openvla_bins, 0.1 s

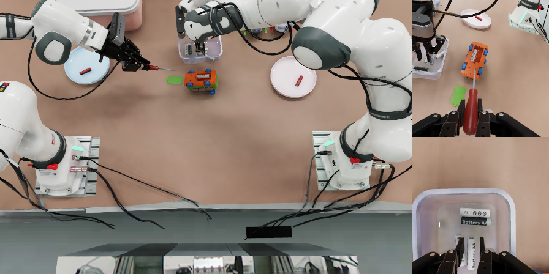R -33 -380 1154, -11 29 95, -9 -95 28, 27. L -214 -259 983, 72 28 64, 10 86 -49, 23. Camera 1030, -1 -28 -96

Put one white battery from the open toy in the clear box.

128 128 128 128 128 128 77 128 128 128 128 128 128 1
